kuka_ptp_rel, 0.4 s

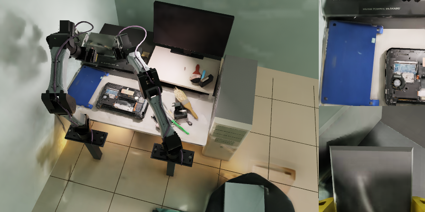R joints 38 150 135 -28 -1 0, 531 189 81, 57 46 -68, 62 -78 -1, 54. L joints 13 77 97 -83 6 11, 275 276 306, 47 -1 -88, 1 -100 1, 94. Camera -473 -274 1284, 49 12 -86, 23 -97 0

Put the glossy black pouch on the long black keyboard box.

R: PTP_REL {A1 0.04, A2 -0.01, A3 0.08, A4 -0.05, A5 0.03, A6 0.03}
R: GRIP(12.9)
